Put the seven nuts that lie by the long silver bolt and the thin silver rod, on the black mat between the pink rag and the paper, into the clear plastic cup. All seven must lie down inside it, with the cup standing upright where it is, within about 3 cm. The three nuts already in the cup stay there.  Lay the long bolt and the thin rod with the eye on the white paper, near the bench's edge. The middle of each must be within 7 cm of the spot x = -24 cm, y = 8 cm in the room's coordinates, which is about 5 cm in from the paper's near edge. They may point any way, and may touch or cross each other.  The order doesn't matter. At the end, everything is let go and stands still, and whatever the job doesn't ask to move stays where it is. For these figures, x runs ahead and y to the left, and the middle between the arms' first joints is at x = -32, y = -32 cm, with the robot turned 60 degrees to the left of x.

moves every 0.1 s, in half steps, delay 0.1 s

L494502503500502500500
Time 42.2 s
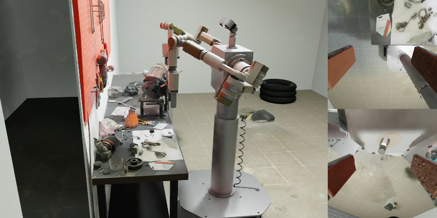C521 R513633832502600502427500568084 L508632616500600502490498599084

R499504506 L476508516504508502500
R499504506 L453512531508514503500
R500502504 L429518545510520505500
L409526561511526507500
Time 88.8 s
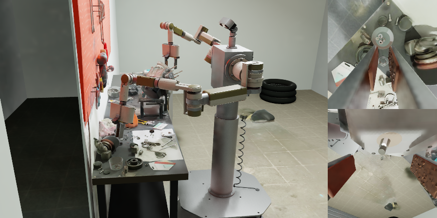C521 R513633832502600502427500568084 L438680619486597482422500563015

L472718461
L496686463498498498504
L508584485
L502516498500500498490
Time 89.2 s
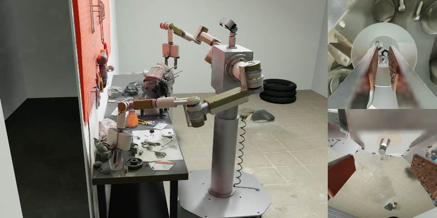C521 R513633832502600502427500568084 L435715612487598483422500562015

L498500502500502500504
hold
L500500498500500500490
L500498500500500500514
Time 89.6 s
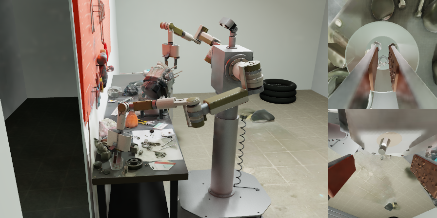C521 R513633832502600502427500568084 L434716612486598483422501563015

L500498500500500500509
L502488502
L504476504
L504472504
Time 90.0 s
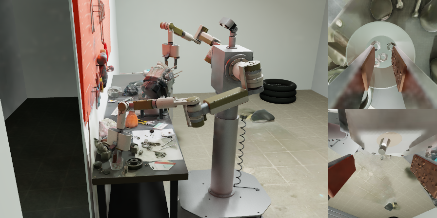C521 R513633832502600502427500568084 L434713613486597482423500563024

L504472504
L502476502
L500490500
hold
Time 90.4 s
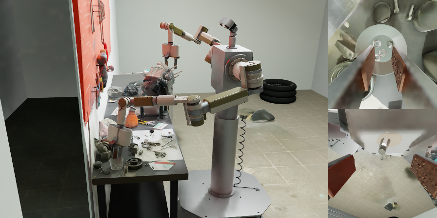C521 R513633832502600502427500568084 L435709614486597482423500563024

hold
hold
L503460508
L514390520
L516380520
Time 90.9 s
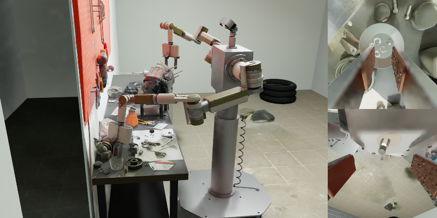C521 R513633832502600502427500568084 L437698616487598482422501563024

L505436507
L500486500
hold
hold
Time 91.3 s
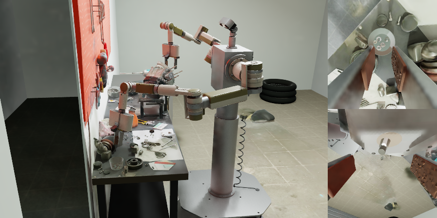C521 R513633832502600502427500568084 L437689617485597482423500563024

hold
L494504518498504502500
L477510566491512505500
L461514629485524511500
L455516686482534516500
L465512730482540520500
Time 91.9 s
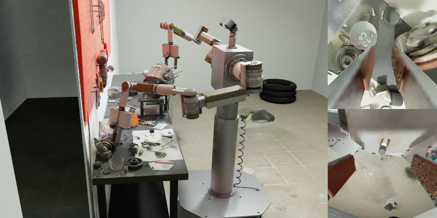C521 R513633832502600502427500568084 L430692640475594476433501574024

L483502750484544522500
L500494739488540521500
L512490698492532517500
L515490626497520512500
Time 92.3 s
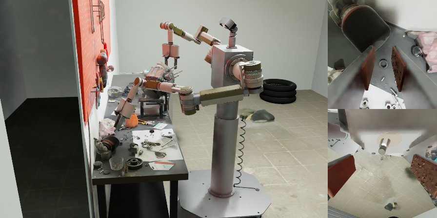C521 R513633832502600502427500568084 L428691688453586477457500590024

L509498549500508504500
L501500508
hold
hold
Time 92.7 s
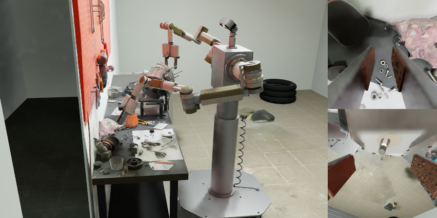C521 R513633832502600502427500568084 L429691694451585479460500592024

hold
L498530502
L494598503
L502646498
L514622501
L510554499
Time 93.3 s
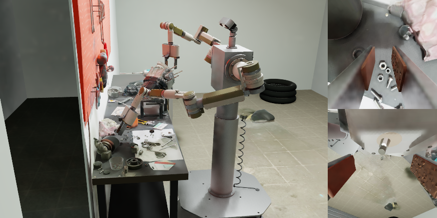C521 R513633832502600502427500568084 L429715694452585479459500591024

L504510500
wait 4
L500502502
L500506502
L500506500
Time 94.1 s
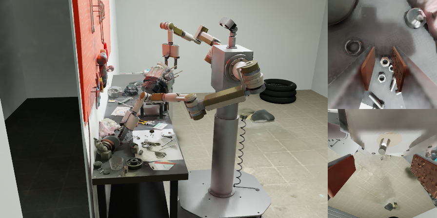C521 R513633832502600502427500568084 L429716694452585478459500591024

L502504500
L502504502
L500506502
L502504502
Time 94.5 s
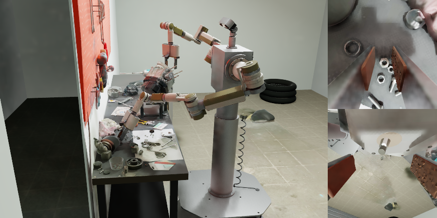C521 R513633832502600502427500568084 L429716694451585478459500591024

L502504502
L500506502
L502506502
L502504502
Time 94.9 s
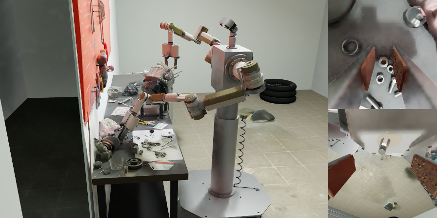C521 R513633832502600502427500568084 L429717694451585478459500591024

L500504502
hold
hold
hold
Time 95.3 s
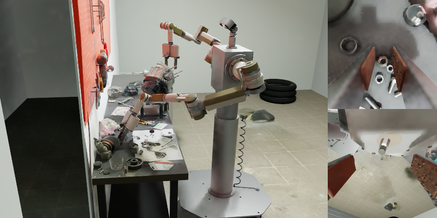C521 R513633832502600502427500568084 L429718695451585478459500591024

hold
L500502500500500500485
L500502500500500500485
L500502500500500500494
L500500500500500500494
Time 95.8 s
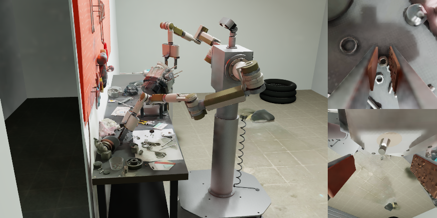C521 R513633832502600502427500568084 L429718695451585478459500591015

L500500500500500500494
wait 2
L496460502
L490374503502498500490
L494316497
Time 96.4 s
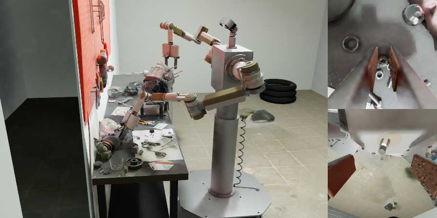C521 R513633832502600502427500568084 L430712696452585479459500591015

L499342494500500502490
L500428498
L500486500
hold
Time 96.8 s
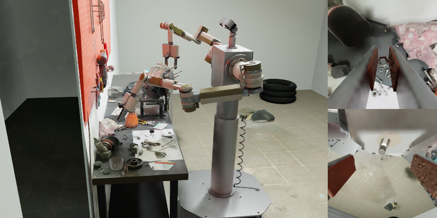C521 R513633832502600502427500568084 L429687695451585478459500591015

hold
hold
L497502488498502498490
L493508453499504494490
L487514408497506488490
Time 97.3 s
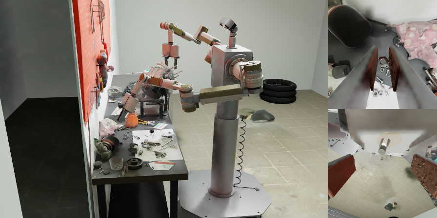C521 R513633832502600502427500568084 L429688691453586479461501592015

L487516368498510482490
L494514341500512480490
L502512315502512478490
L511506308504514478490
